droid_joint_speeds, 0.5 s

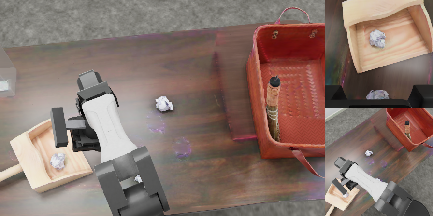R joints -1 99 70 -60 -24 -81, 300 25 71, 2 41 -91, 99 -16 -5, 36. Camera -55 8 1050, 36 -16 -92, -41 -91 0

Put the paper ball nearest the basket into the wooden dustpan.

[0.24, 0.23, 0.27, 0.00, -0.05, 0.04, 0.55]
